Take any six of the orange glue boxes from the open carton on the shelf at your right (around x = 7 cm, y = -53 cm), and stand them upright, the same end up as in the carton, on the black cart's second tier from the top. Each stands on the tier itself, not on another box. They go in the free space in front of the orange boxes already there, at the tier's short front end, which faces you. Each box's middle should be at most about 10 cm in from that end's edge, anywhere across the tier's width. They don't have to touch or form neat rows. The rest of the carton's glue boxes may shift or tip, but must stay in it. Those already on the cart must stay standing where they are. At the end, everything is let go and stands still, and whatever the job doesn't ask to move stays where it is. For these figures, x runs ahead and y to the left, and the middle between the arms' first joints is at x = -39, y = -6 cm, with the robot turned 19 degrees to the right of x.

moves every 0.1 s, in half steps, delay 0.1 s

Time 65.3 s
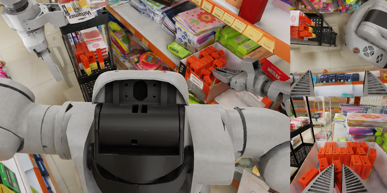C551 R575685428450539578585504552016e605649283 L423633392494598517549518415119e389531313

R505430495505500503500
R507424489509500506500
R509424482513500512500
R510424478519500513500
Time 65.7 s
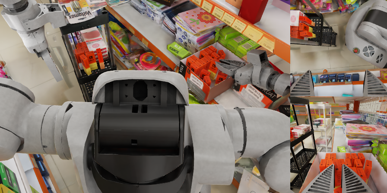C551 R576669427449532580585504553016e605648282 L423633392494598517549518415119e389531313

R509428480521500514500
R509430480519500513500
R507458487511500507500
R503486495
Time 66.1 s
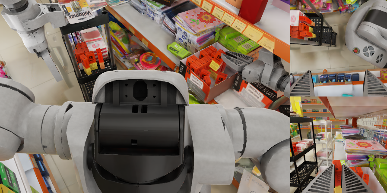C551 R578658424447518583585504553016e602650278 L423633392494598517549518415119e389531313

R501494498
R501494498
R501494498
R502494499
R502496499
hold
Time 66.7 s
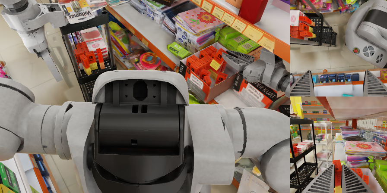C551 R578657424447518583585504553016e601650277 L423633392494598517549518415119e389531313

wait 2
R469498500500498500500
R440496501500496500500
R452504500
R454504501499498502500
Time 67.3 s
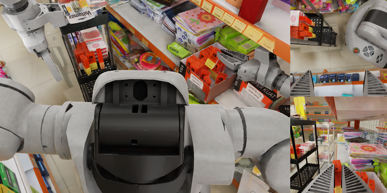C551 R570655424445517582583504555016e601650277 L423633392494598517549518415119e389531313

R437504502499496502500
R427502504498494499500
R453500504
R453500504
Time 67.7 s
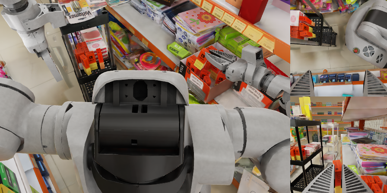C551 R559655424442517580582505558015e599651277 L423633392494598517549518415119e389531313

R437502504501496498500
R427500504501494498500
R457498507
R455500507499498498500
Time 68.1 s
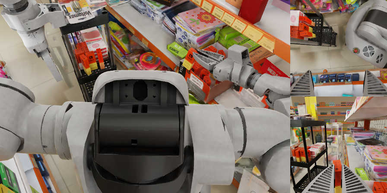C551 R547655424440517578580505560015e599653279 L423633392494598517549518415119e389531313

R438504507499496498500
R429502504499494496500
R457500505
R455504507499498496500
